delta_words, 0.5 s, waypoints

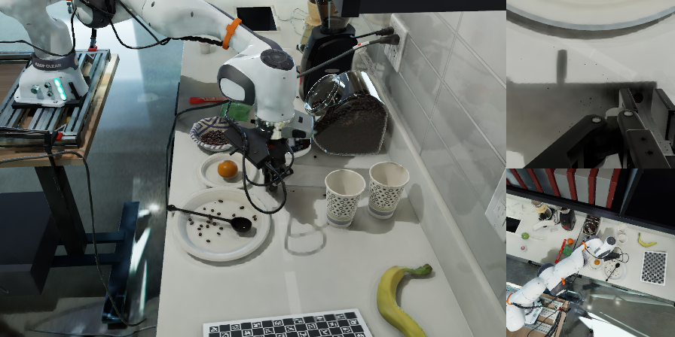R 48 789 880, -1 100 1, -57 -1 82, 20. Camera 808, 0 64 77, 100 0 0

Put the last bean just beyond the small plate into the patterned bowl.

R right 2 down 6 near 1 tipaway 0 close 1
